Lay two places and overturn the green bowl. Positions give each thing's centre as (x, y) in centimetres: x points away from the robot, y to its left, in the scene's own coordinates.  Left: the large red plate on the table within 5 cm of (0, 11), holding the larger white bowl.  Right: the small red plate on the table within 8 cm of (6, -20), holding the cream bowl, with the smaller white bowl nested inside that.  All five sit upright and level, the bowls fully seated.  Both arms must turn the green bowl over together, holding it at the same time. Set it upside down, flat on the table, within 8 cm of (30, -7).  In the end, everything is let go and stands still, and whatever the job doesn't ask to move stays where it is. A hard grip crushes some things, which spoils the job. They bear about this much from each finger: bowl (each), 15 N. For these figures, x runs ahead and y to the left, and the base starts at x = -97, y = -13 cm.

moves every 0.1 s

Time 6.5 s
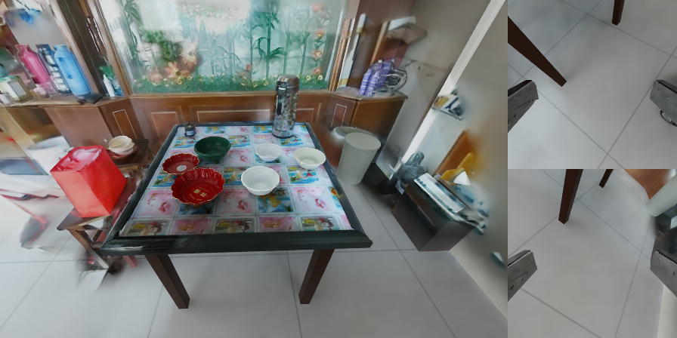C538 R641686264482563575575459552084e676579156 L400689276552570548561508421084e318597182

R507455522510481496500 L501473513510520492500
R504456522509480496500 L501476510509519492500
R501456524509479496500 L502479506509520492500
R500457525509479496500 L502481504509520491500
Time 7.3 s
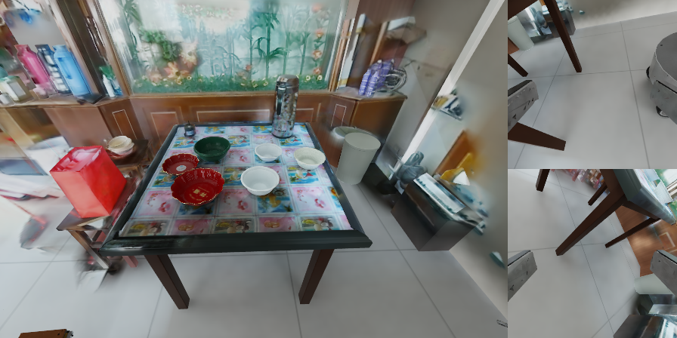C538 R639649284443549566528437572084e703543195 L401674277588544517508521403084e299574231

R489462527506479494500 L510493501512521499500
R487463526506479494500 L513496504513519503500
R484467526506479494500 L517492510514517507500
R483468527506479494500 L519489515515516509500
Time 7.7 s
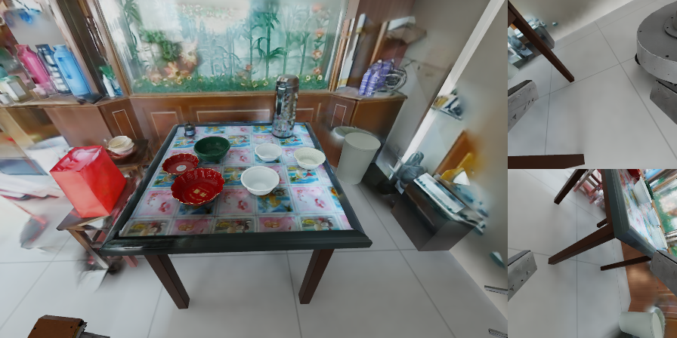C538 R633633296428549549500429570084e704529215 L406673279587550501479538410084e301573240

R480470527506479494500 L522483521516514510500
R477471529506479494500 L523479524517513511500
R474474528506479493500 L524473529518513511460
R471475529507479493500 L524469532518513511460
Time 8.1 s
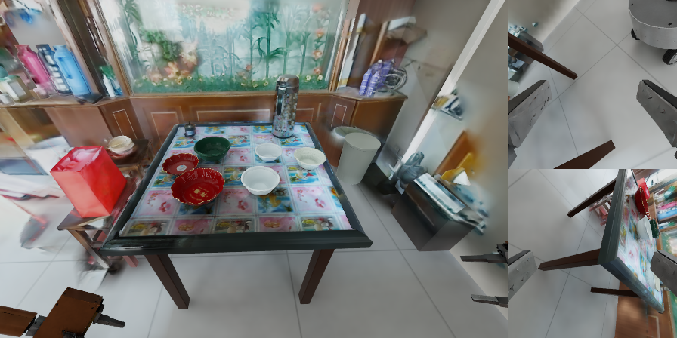C538 R622621308420553528472425559084e703526230 L414664289576564497455550426056e303569250

R466478529507479494500 L525465535519513511477
R463481529507479493500 L526463536519513510492
R457484530508480493460 L528459538519514509500
R453487531509481493460 L527458537518514510500
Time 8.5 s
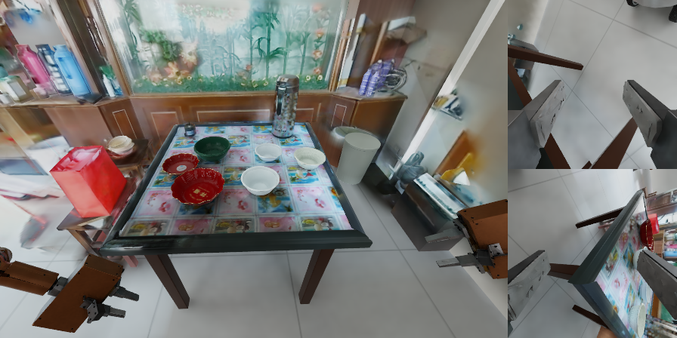C538 R606615320420560508448424540056e701535248 L423650304564577502434556450042e307569262

R447492528509481492477 L528457537517514509500
R443496527509482491492 L528456537517515509500
R441502524509485491500 L526461531514513508500
R439506521509488491500 L522466526512511506500
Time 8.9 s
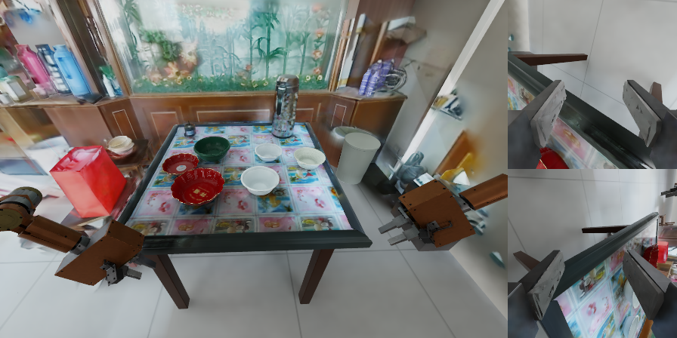C538 R582616330429570497430430516042e691549272 L433633318553584507419553475041e316572277

R440512516508491491500 L516477517508508503500e518507521
R440516512508492491500 L512485510505506501500e512507512
R451515507507495492500e463505542 L507494502503503501500
R460512504506497493500e468499533 L503498499
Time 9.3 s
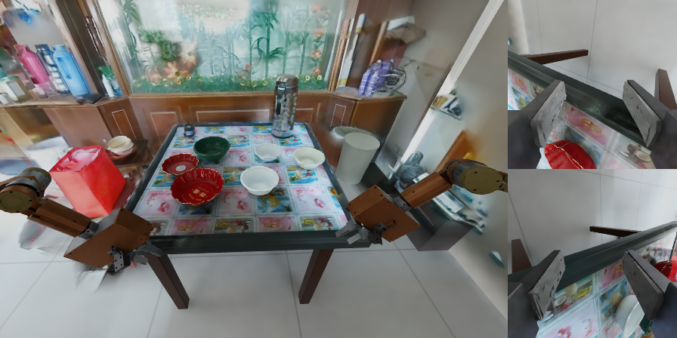C538 R560624333440580497420440503042e676556292 L435628322551586510416552483041e321573283

R474507504505498496500 L503499499
R483503502503499498500 L503498499
R492500502 L504498499
R496497502 L503499499
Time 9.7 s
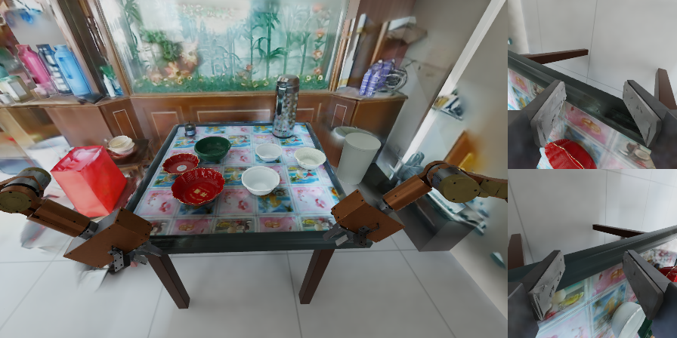C538 R554627333443582499418443500042e670557297 L436628322551586510416552484041e321573283

R499496503 L501500500
R499496502
R499496502
R499496503
R499498502
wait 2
B505502500
B510503500
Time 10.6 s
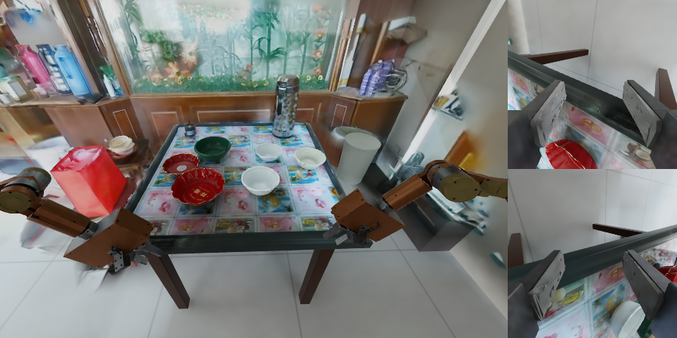C538 R554626334443582499418443500042e670556298 L436628322551585510416552484041e321573283

B514504500
B518505500
B518506500
B519506500
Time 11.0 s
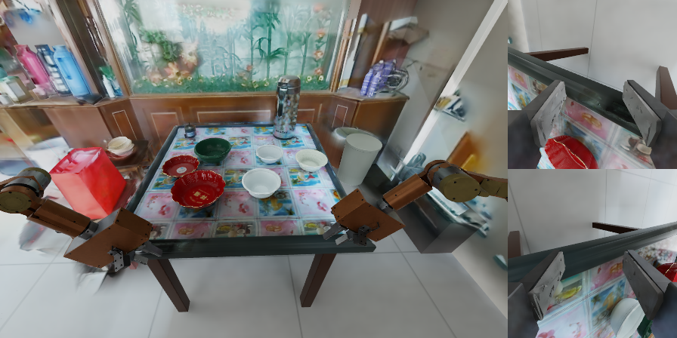C539 R554626331443582499418443500042e670556295 L436628319551585510416552484041e321573280

B519506500
B519506500
B519506500
B518507500
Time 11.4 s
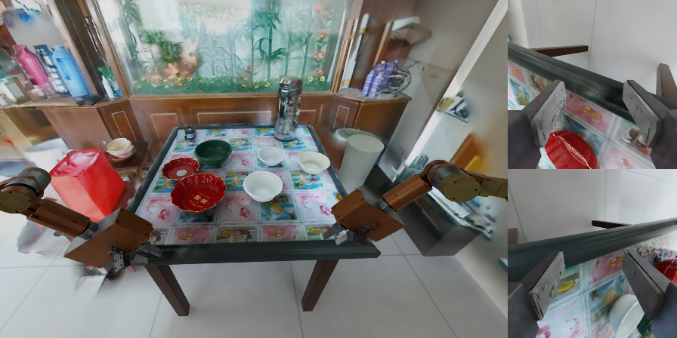C538 R552625330443582499418443499042e668556294 L433627318551585510416552484041e319572278

B518507500
B518507500
B519506500
B519506500
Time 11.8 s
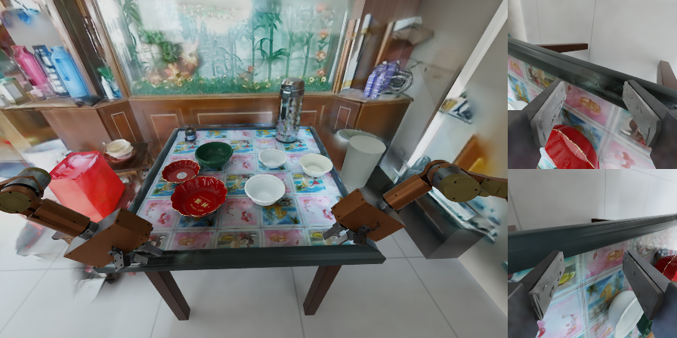C539 R552629328443582499418443500042e668559292 L434631316551585510416552484041e319575277

B519506500
B519506500
B519506500
B518506500
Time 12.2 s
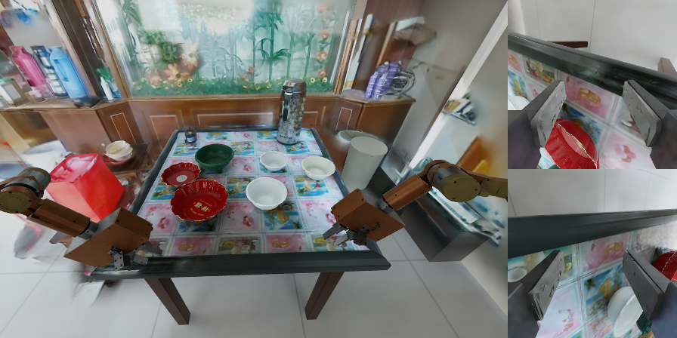C538 R553625330443582498418443499042e669555296 L434626317551585510416552483041e320571276

B518506500
B518506500
B519506500
B519507500
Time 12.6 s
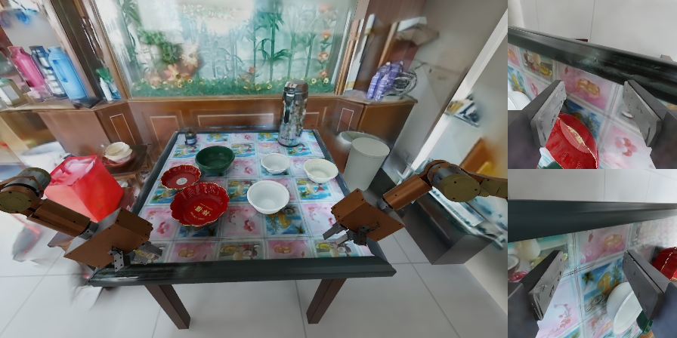C539 R553625329443582499418443500042e669556293 L434627318551585510416552484041e320572279

B519507500
B519507500
B518506500
B518506500
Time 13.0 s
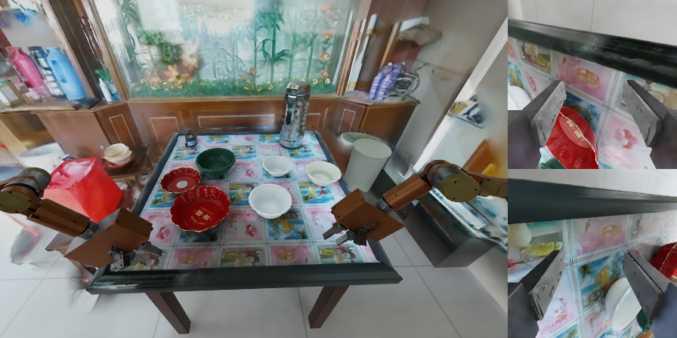C539 R553626330443582498418443498042e670556296 L434628316551585511416552483041e321573275

B518506500
B519506500
B519506500
B519506500
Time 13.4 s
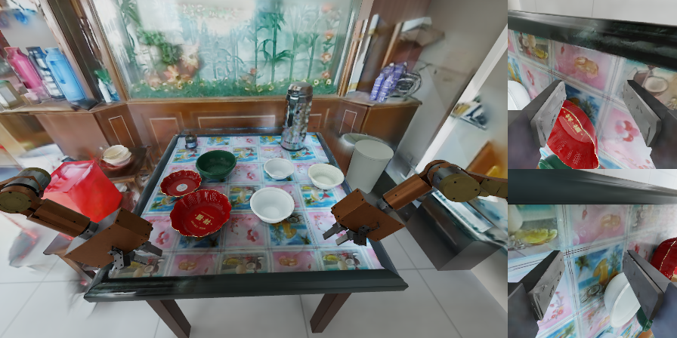C538 R553622331443582498418443499042e670552295 L435624318551585510416552483041e321569277

B519506500
B518506500
B518507500
B518507500
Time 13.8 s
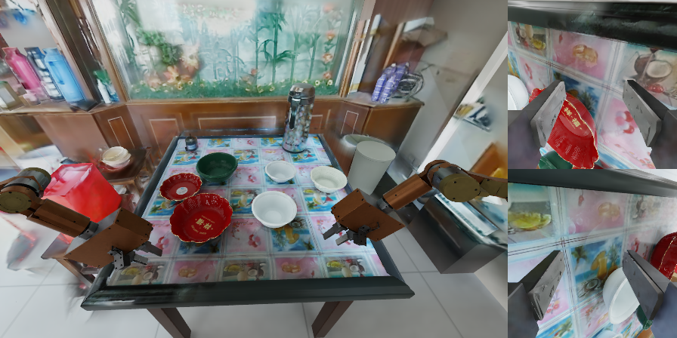C538 R552624329443582499418443499042e669554294 L434626317551585510416552483041e320571277

B519507500
B519506500
B519506500
B519506500
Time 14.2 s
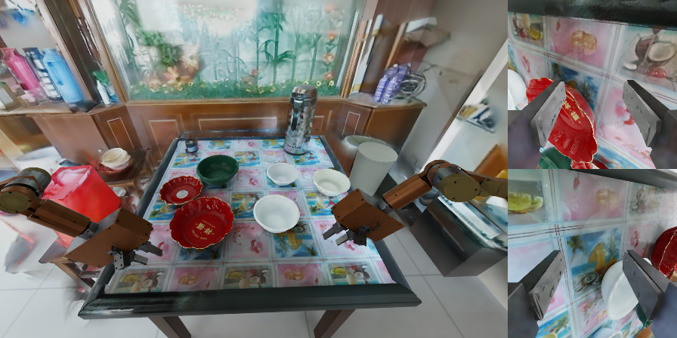C539 R551626328443582499418443500042e667557291 L433628318551585509416552485041e318573279

B519506500
B519506500
B518506500
B518506500
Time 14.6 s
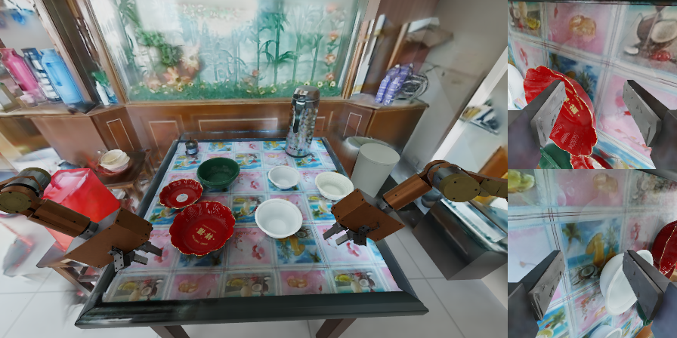C539 R557628329443582499418443500042e674558292 L439629317551585510416552484041e324574278

B518506500
B519506500
B519507500
B519507500
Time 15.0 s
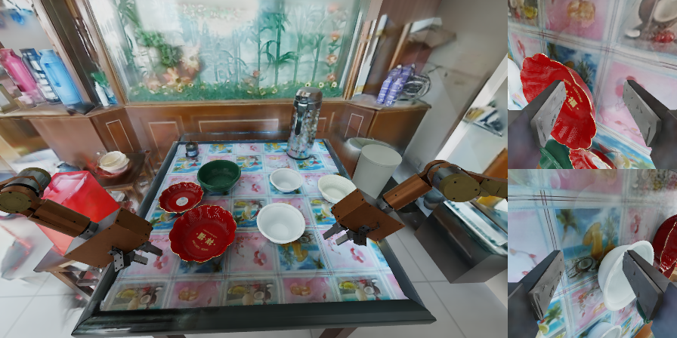C538 R554627327443582498418443499042e670557292 L435629314551585510416552483041e321574274

B519507500
B518506500
B518506500
B518506500
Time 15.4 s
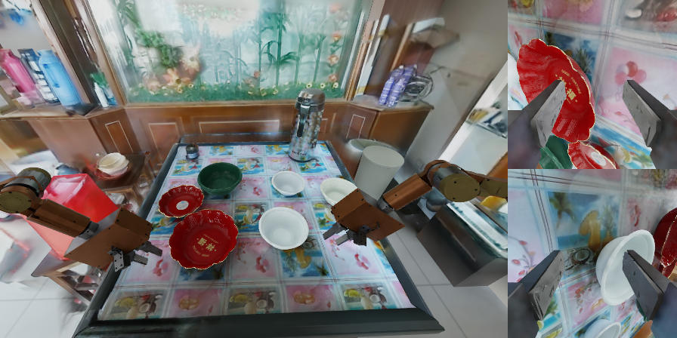C539 R553625330443582499418443499042e669556295 L435627319551585510416552484041e320572279

B519506500
B519506500
B519506500
B519506500
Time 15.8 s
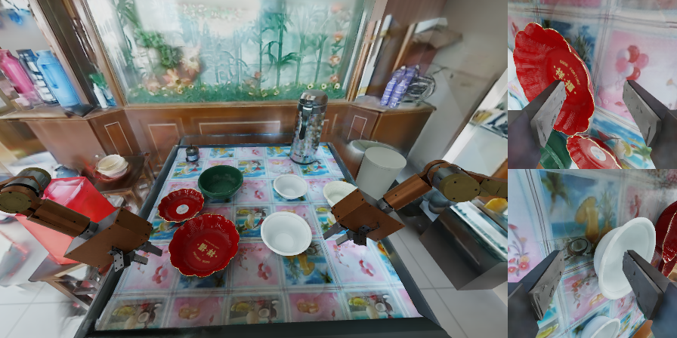C538 R554629333443582499418443500042e670559296 L436631322551585510416552484041e321576283

B518506500
B518507500
B518507500
B519507500
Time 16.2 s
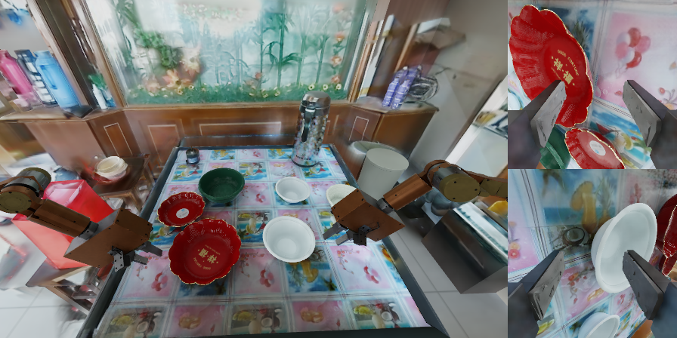C538 R553626329443582499418443499042e669556293 L435627317551585510416552484041e320572278

B519506500
B519506500
B519506500
B519506500
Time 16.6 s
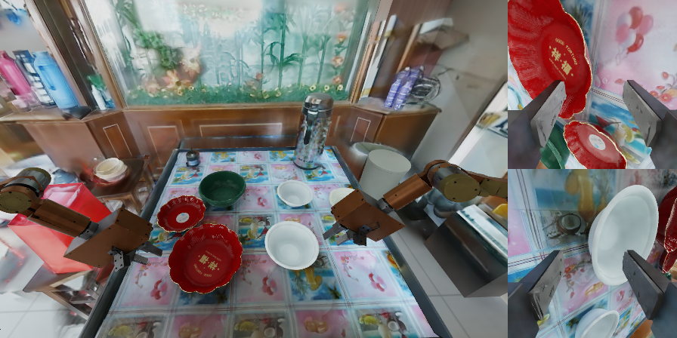C538 R554626330443582499418443499042e670556294 L435628318551585510416552484041e321573278

B519506500
B514505500
B509504500
hold
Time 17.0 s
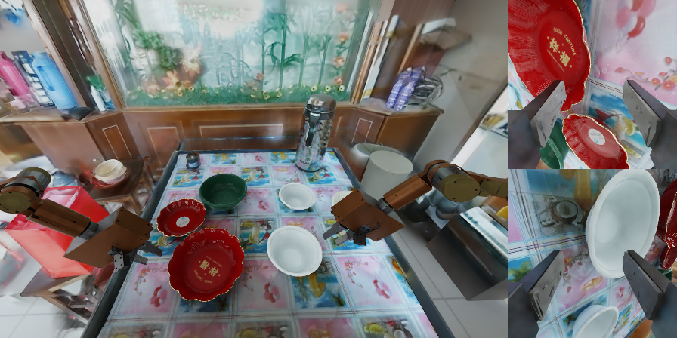C538 R553628327443582499418443500042e669558290 L435630316551585509416552485041e320575278

hold
hold
hold
L504504501499502500489
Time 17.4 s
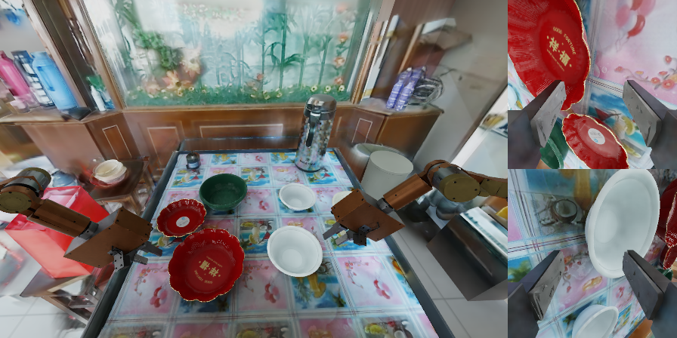C538 R553628327443582499418443500042e669558290 L435630316551585509416552485038e320575278

L507508502499504499489
L514517505500509499500
L520525507500512500500
L520525505499509500500
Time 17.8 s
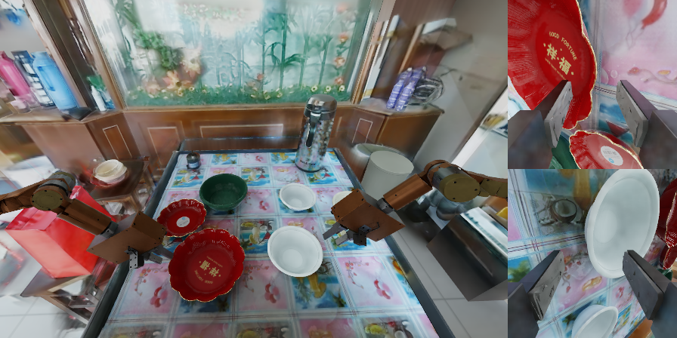C538 R553628327443582499418443500042e669558290 L441638319553585502415553497032e326579282

L518523503499506500500
L512517502499503500500
L508512500
L505506499500500500469
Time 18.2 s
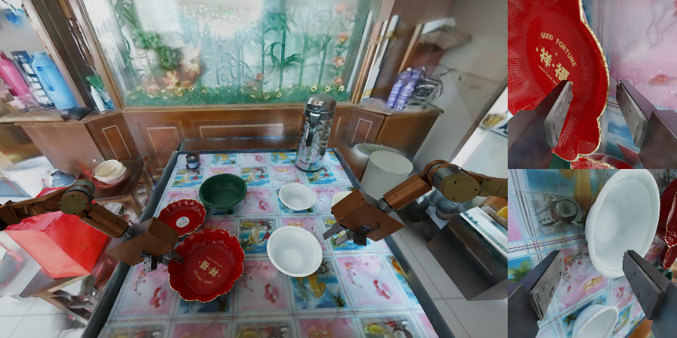C538 R553628327443582499418443500042e669558290 L446644319553585499415553500021e331583285

L501502500500500500469
L500501500500500500490
hold
hold
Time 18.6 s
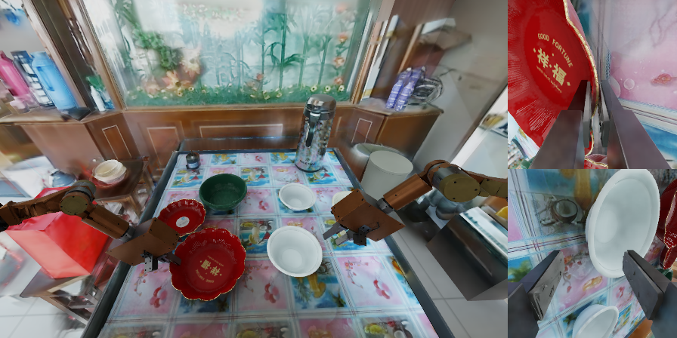C538 R553628327443582499418443500042e669558290 L446644319553585500415553500004e331583286

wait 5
L500494500
L500489500
L492481495
L484475490
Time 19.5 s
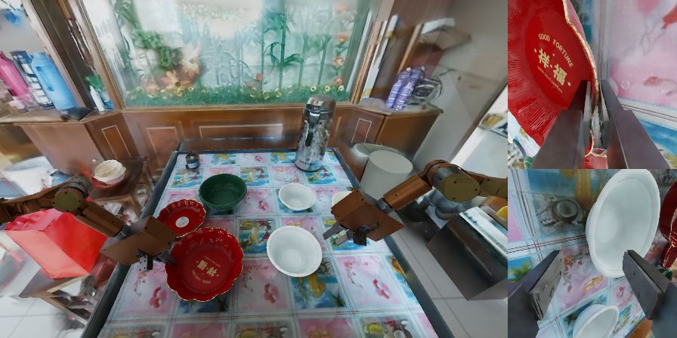C538 R553628327443582499418443500042e669558290 L444639317552585499415552499003e328581284

L475485485
L469496480
L476502486
L487504492
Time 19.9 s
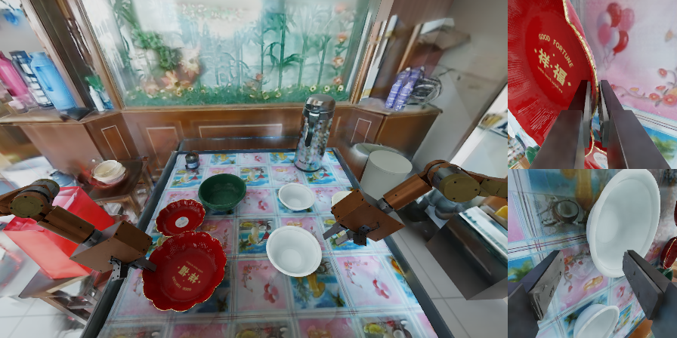C538 R553628327443582499418443500042e669558290 L433637311552585499415552499003e319577276

L495502497
hold
hold
hold
R498504499500500500493 L500504499501501499498
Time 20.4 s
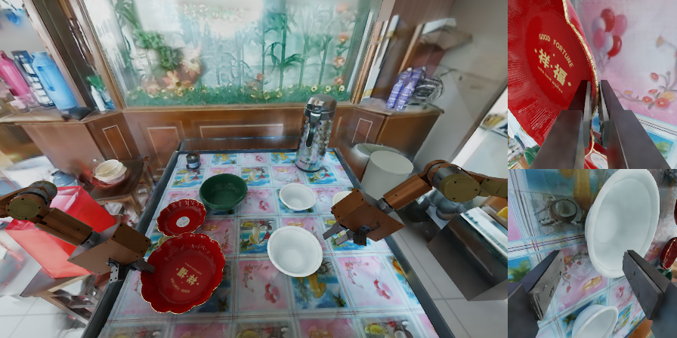C538 R553628327443582500418443500040e669559290 L433637311553585499415553500003e319577275

R495508499500500500493 L499508499
R490517498 L499513499501500499498
R486525497 L499516499502500498498
R485525496 L499513499
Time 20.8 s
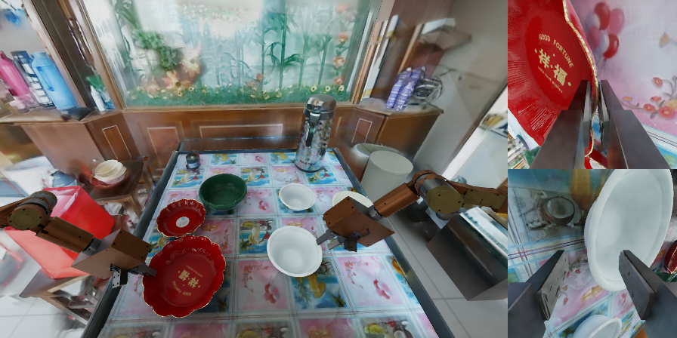C538 R548635327443582500418443500036e666562292 L433642310555584501416555502003e317578273

R485522498e487503509 L499510500
R489516499e490499508 L501505500500500500514
R493509500 L501501499500500500512
R497504500500500500472 L501499500
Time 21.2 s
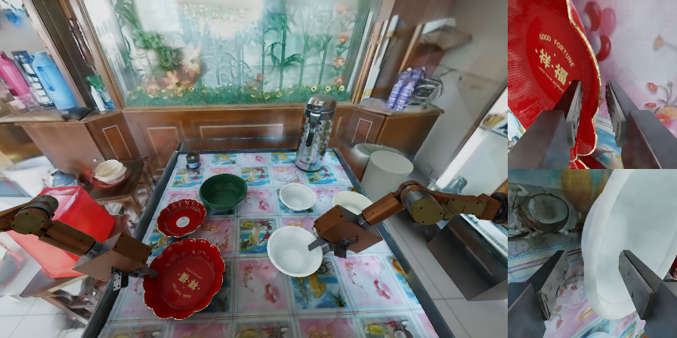C538 R544641326443582500418443500026e662563295 L433644310555584501416555501016e317579273

R499501500500500500472
R500501500500500500492
hold
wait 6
R500494500 L496495500
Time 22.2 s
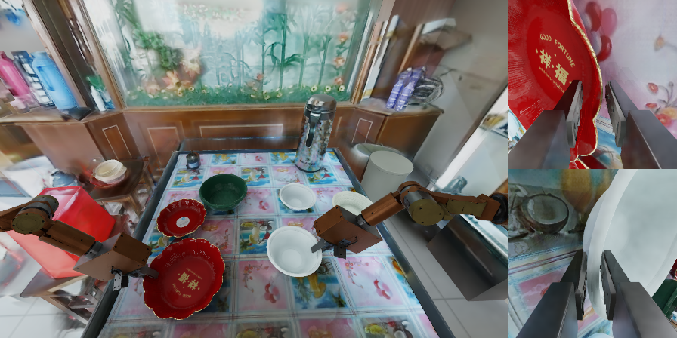C538 R544641326443582500418443500009e662563295 L433644310555584501416555501016e317578272

R500487500 L493490500
R500474500 L485480503500500500511
R499462500 L478472507500500500511
R485460499e492474508 L479483530499499498500
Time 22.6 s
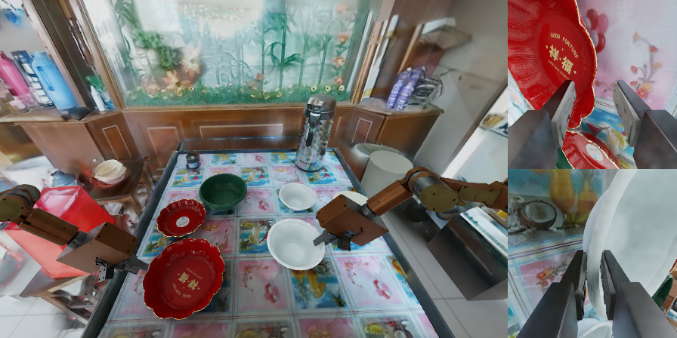C538 R543630326443582500418443501009e661558296 L426635314555583501417555501026e314575270

R472463496e482474515 L481496550499499497500
R455478491 L482502556499500497500
R443493488 L484504556499500497500
R440500486 L485504557499499497500
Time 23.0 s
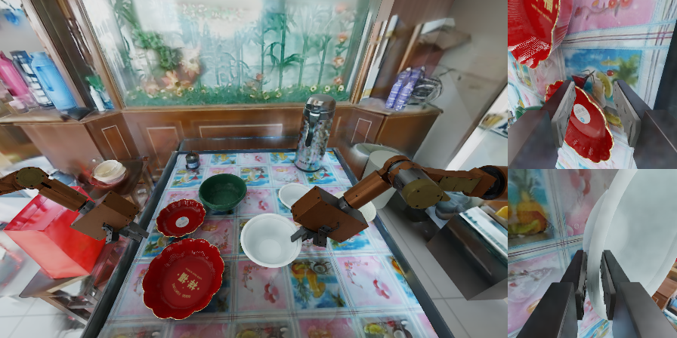C538 R523622322443582500418443501009e646553305 L418636338559581500419559500026e319577275

R439500486e445491523 L485504556499500497500e523515521
R439499486e442487521 L487504549500500497500e524514520
R439498486 L490504542
R439499486 L494502528499500499500
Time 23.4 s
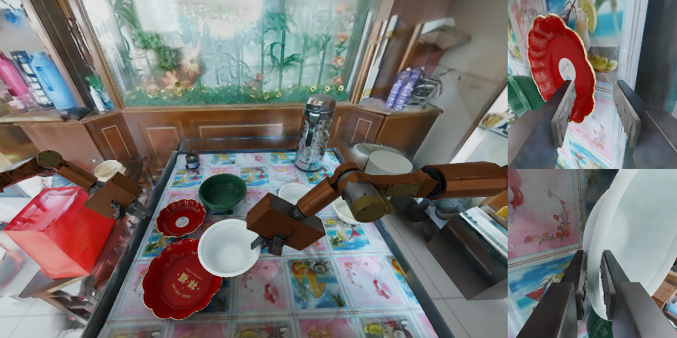C538 R497622317443582500418443501009e622551313 L412638358561579499421561500027e327581283

R439500485 L497501516
R441502485e440494505 L498500508
R441503486e440492501 L500500502
R460516490
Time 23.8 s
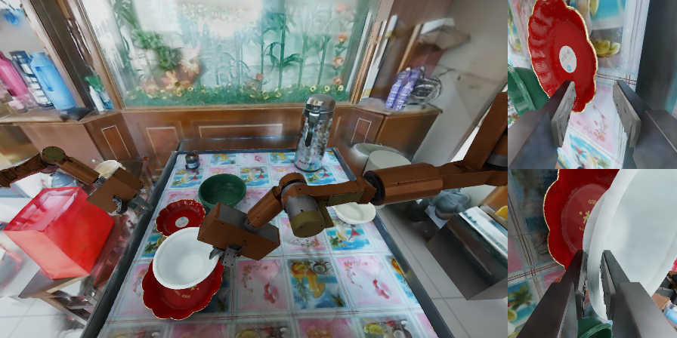C538 R473624312443582500418443500009e599552315 L411637361562578499422562500026e330581285

R478530493
R492527497
R498517498
R500508500
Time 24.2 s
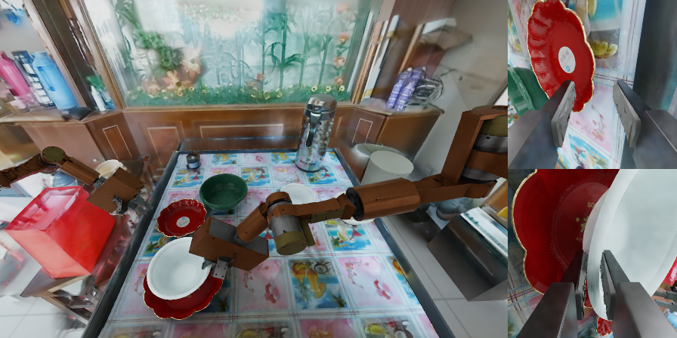C538 R469633311443582500418443500009e593557314 L412637361562578499422562500026e330581285

R500502500
hold
hold
R500504500 L504505500
R500508500 L509510501500499499500
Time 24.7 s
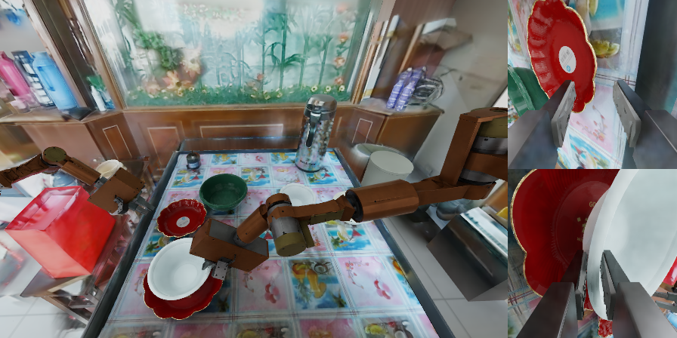C538 R469634311443582500418443500009e593558314 L413638361562578500422562500026e331582286

R500512500501500499500 L516517501
R500516500 L521524500
R500513499 L517520500
R500509499 L512514500
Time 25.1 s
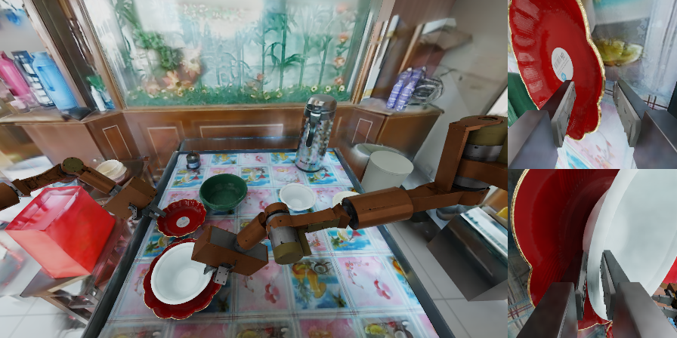C538 R469639311444583501417444500009e592561314 L420646361563578499422563500026e334586287

R499504500500500500511 L505508500500500500474
R499501500500500500511 L499504499500500500474
L499501500500500500494
hold
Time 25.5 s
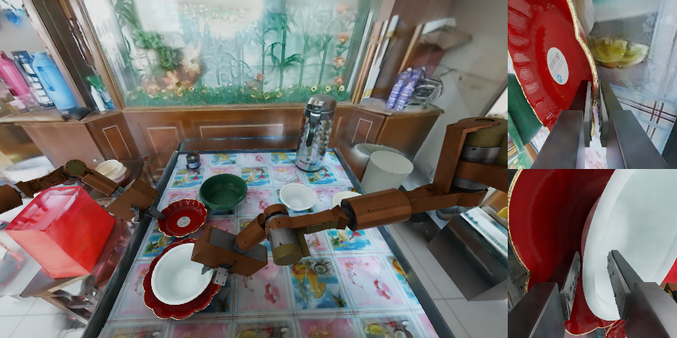C538 R469640311444583501417444500019e592561313 L421648361563577500423563500003e335586287

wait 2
R503495500 L498495498
R507490500 L496489497
R515480501500500500515 L497475499
R522472502500501500515 L499463500
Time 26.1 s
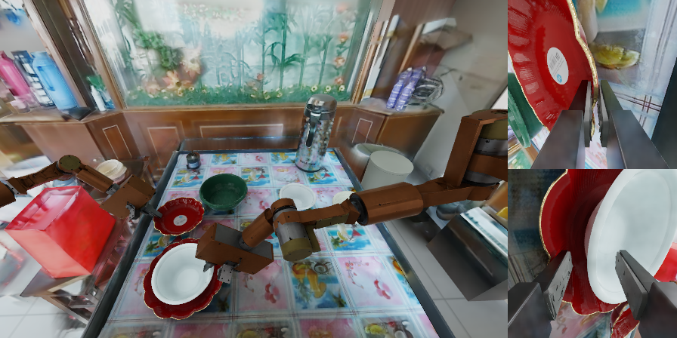C538 R474635310444583501417444500032e598557314 L419642360562578499422562499003e333584287

R534472510 L503456501
R544475518 L505453500
R550479522500500501500e551472497 L525466493501502499498
R552482524e552473494 L545479487501503499498
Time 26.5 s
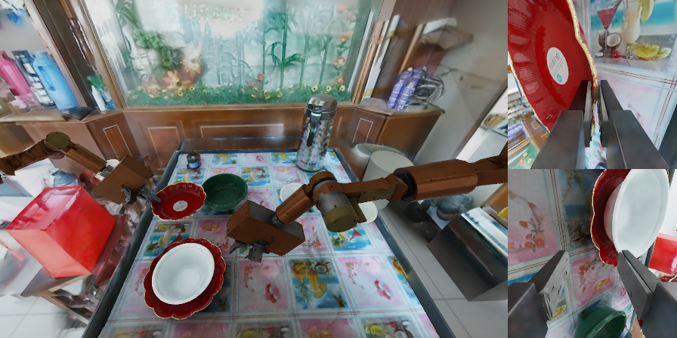C538 R492624317443582501418443500034e616548314 L426625359563578499422563500003e334578290

R554486525 L555490484500504500498
R554489525 L557497483500504500498
R554493525500501501500 L559499482500503500498
R554496525 L558500482500503500498
